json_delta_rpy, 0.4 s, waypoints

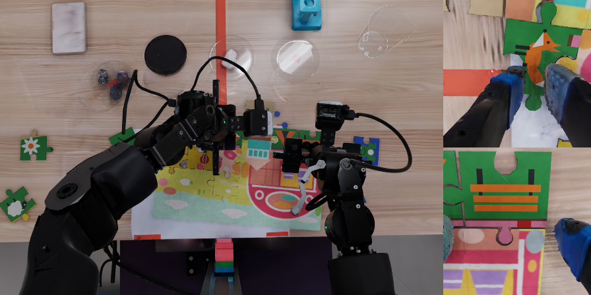R 243 -171 16, 25 -2 -97, -10 -99 0, 61. L 281 -11 15, 0 -25 -97, -100 2 0, 12. Camera 160 3 848, 11 0 -99, -2 -100 0

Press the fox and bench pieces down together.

{"right": {"position": {"x": -0.2, "y": 0.0, "z": 0.5}, "rotation": {"roll": -0.1, "pitch": 0.2, "yaw": -0.1}, "grip": 0.63}, "left": {"position": {"x": 1.0, "y": 2.3, "z": 0.0}, "rotation": {"roll": 0.0, "pitch": 0.0, "yaw": 0.7}, "grip": 0.13}}
